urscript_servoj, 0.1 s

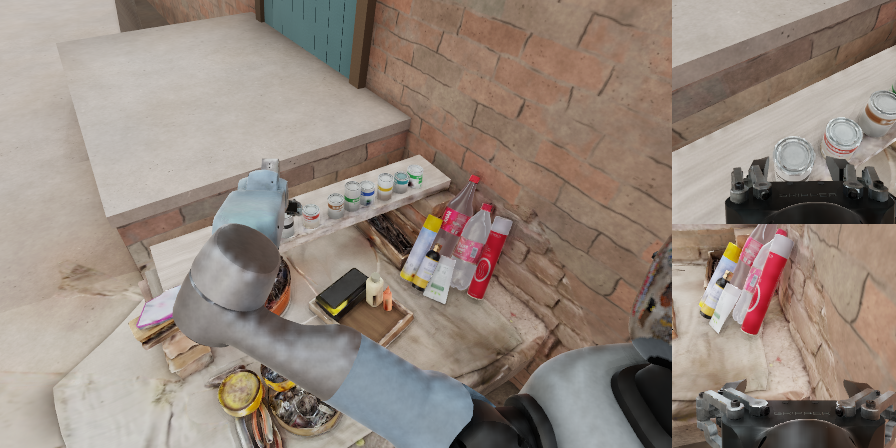R joints -110 78 72 136 17 -33 -39, 303 -334 232, 79 21 -58, 26 -97 0, 104. L joints 99 35 -50 -79 -119 29 3, 662 462 373, 65 -7 -76, -11 -99 0, 63. Camera -143 393 1099, 72 -7 -69, -8 -100 1
servoj([-1.9192, 1.3544, 1.2608, 2.3691, 0.3015, -0.5827, -0.6835]) # right
rq_move(0) # right
servoj([1.7358, 0.6137, -0.8696, -1.3846, -2.0796, 0.4985, 0.0516]) # left
rq_move(101) # left

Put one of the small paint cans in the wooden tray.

servoj([1.8084, 0.6445, -0.8789, -1.3371, -2.0936, 0.4683, 0.0681]) # left
rq_move(98) # left
